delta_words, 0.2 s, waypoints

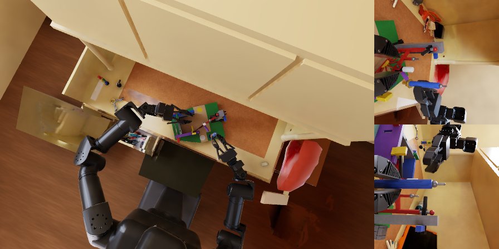R 153 988 49, -56 2 83, 83 0 56, 16. L 18 957 143, 95 27 -17, -18 0 -98, 22. Camera 1126, 0 99 12, 100 0 0

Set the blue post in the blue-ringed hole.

R down 8 tipaway 0 close 16 L right 1 down 1 near 1 tipaway 0 open 1
